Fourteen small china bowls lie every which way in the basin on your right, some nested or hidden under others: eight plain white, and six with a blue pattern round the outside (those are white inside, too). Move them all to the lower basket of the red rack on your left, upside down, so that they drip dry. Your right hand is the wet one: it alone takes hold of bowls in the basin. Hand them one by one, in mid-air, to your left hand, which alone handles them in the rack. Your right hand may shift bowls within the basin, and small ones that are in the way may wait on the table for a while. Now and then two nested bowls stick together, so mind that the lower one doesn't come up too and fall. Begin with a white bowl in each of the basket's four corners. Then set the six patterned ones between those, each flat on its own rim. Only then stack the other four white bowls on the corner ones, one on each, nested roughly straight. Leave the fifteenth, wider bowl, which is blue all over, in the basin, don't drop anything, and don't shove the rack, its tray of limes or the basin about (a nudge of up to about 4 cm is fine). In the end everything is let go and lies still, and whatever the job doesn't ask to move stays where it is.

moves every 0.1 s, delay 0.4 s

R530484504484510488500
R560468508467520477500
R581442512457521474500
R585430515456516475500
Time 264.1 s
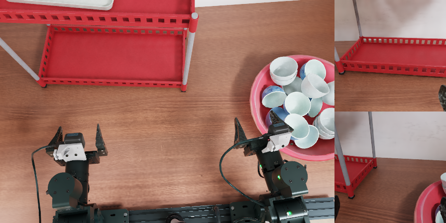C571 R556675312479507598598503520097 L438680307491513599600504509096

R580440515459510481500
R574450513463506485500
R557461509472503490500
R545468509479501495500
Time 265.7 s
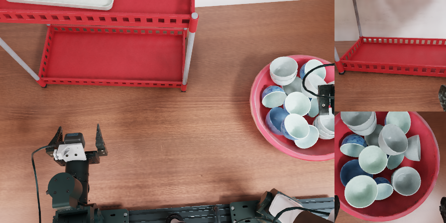C571 R603653317520588543598479498097 L438680307491513599600504509096

R500522520487482502460
R500544540475464504460
R502564555468449507470
R500575558466440511488
R497555546478448511494
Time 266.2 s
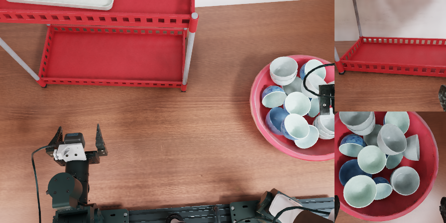C571 R604653317520589541598479500087 L438680307491513599600504509096

R496537536489458510500
R493516519498474506500
R491506510503486503500
R487508502502493502500
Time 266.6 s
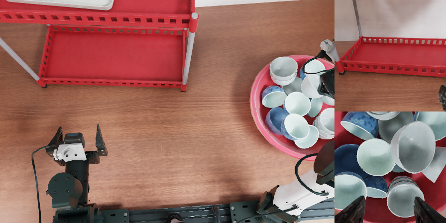C571 R607672331500599511592496540047 L438680307491513599600504509096

R485513497500497503500
R484514495500498503500
R486509497503499502500
R486509498504499501500
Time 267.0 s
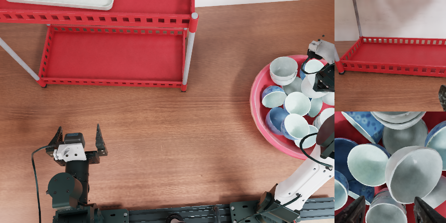C571 R609682338492600498575507566046 L438680307491513599600504509096

R486511498503500501500
R486508498
R486503498
R496498500501500500500
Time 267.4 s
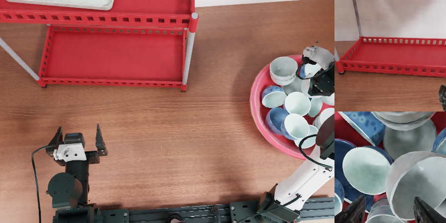C571 R608689337491600497574509566046 L438680307491513599600504509096

R504497500501500498500
R504497501501500498460
R501497502501500499460
R500497502502500499476
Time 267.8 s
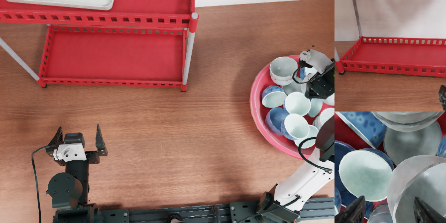C571 R607692337491600498574508567046 L438680307491513599600504509096

R500498502502500500495
R499498501
R499498501
R499498501
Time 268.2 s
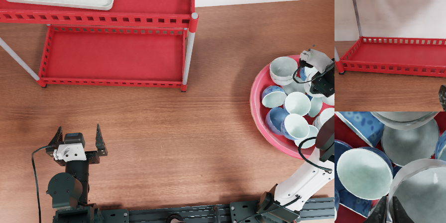C571 R608692337493600498574507567005 L438680307491513599600504509096

R499498501
R499498501
R499498501
R499498501
R499498501
R499498500
R499498500
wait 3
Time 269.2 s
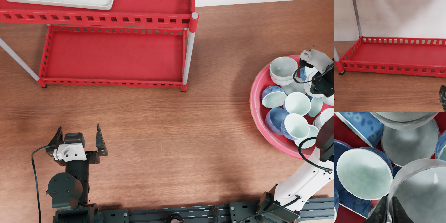C571 R608692337493600498574507567004 L438680307491513599600504509096

R497484502501499500496
R495470505502498501496
R499463504502499500496
R502467502501500498496
R502483500
R502494501
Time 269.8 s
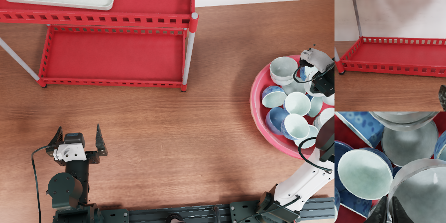C571 R608690337492600498574507567004 L438680307491513599600504509096

R502501500
R502502499
R502502499
R502502499
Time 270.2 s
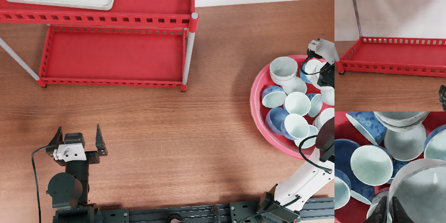C571 R608680338493600501574505567004 L438680307491513599600504509096

R502503500
R502504500
R501505500
R501505501
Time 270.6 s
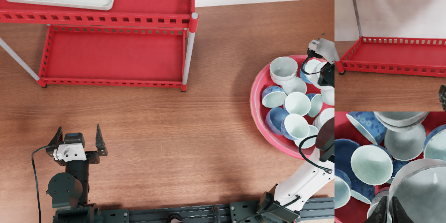C571 R608679338493600501574505567004 L438680307491513599600504509096

R500505501
R500503501
R499501500
hold
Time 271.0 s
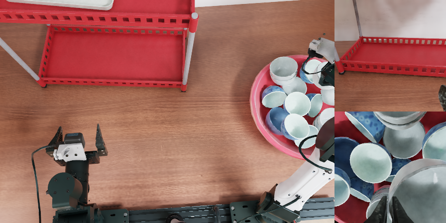C571 R608679337494600501574504567004 L438680307491513599600504509096

hold
R466496490516514507496 L530491506496511481500
R433491480532527514496 L560483511493522462500
R404479468540533529496 L580473514486527448500
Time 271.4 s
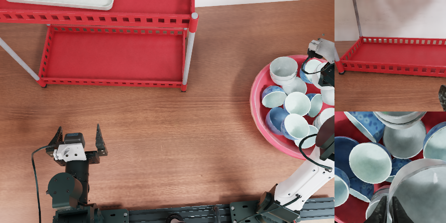C571 R608680338494600499574505567004 L438680307491513599600504509096

R389466468544531541496 L584467514481526440500
R393471474537522551496 L584470514474524440500
R397482473526512559496 L585474512468523442500
R401486474516502562496 L581476510464521447500
R402484471510493562496 L577475508462519452500
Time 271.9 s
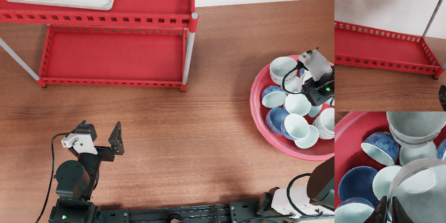C571 R592679332489593535587492548004 L457678310520524595595472487096

R405482467503484560496 L574473506460517458500
R410483462496478557496 L573473505458517462500
R422489463489475548496 L566473504459516467500
R434494465484475539496 L559479501459514473500
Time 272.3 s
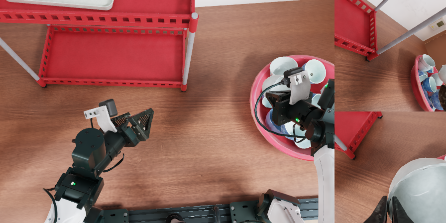C571 R563672326459559570591519538004 L483673315555534576563423489096

R451495474484478528496 L547484499465511479500
R462496482485481520496 L537485500471509484500
R478500487488488512496 L522488499482506489500
R488504489491492507496 L513489498490504493500
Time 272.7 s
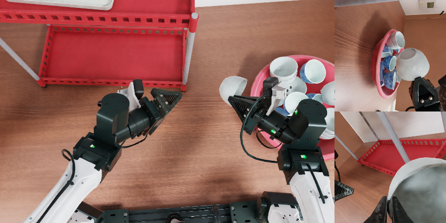C571 R536664320423520561561552559004 L504668318578538550533408519096

R495503491496496503496 L508491497496503496500
R496504491498496501496 L507491499498503497500
R496504491499497501496 L507492499499502498500
R497504492500497501496 L506493499500502498500
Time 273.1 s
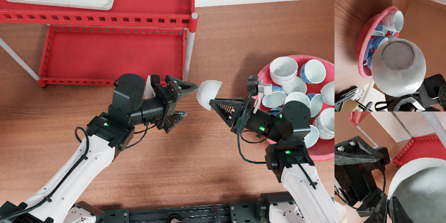C571 R525661317412509546539569561004 L514667319586539534523412543096

R498503493 L505494499
R499501495 L502497500
R499499497 L502498501
R499498498 L501499501
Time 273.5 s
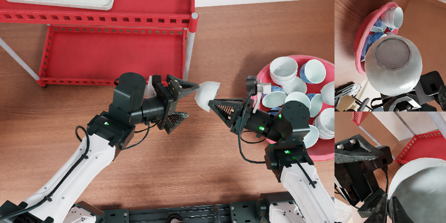C571 R525661317411509545537571560004 L515666318587538533521413545096

hold
hold
hold
hold
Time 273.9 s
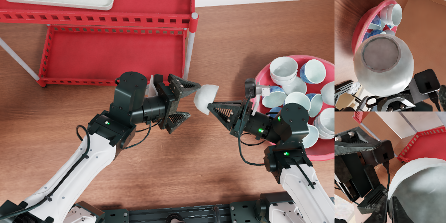C571 R524662315410508543535572560004 L516665318587537531521413545096

L504511503500497498500
L508520505500495497500
L507535503496493499500
L505539503493493501500
L504527505494494502500
